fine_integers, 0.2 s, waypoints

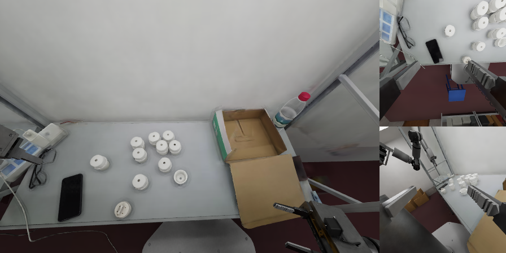R 239 -151 201, 31 95 1, 84 -27 -46, 78. L 378 433 275, 1 -3 -100, -2 -100 3, 78. Camera 260 78 584, 54 -5 -84, -4 -100 4
23929,-15146,20148,-15478,-6298,-10938,7790,37798,43276,27457,31122,-362,179,7757

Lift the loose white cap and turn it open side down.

27077,-12683,20649,-15966,-5994,-12325,7755,37821,43295,27484,31117,-343,190,7757
